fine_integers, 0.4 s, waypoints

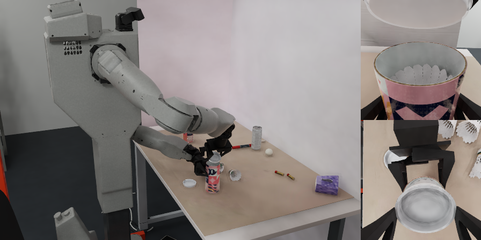R 420 -304 190, 0 43 -90, 100 -1 0, 66. L 419 -291 93, 8 -100 -6, -100 -8 0, 68. Camera -334 -1689 941, 36 87 -34, 92 -39 0
41968,-30444,18970,-19845,-19683,-4411,6558,41870,-29063,9254,13074,-12179,12383,6758

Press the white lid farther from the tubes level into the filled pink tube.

41756,-29421,17914,-19878,-19734,-4431,6226,41845,-29086,9257,13067,-12183,12376,6086
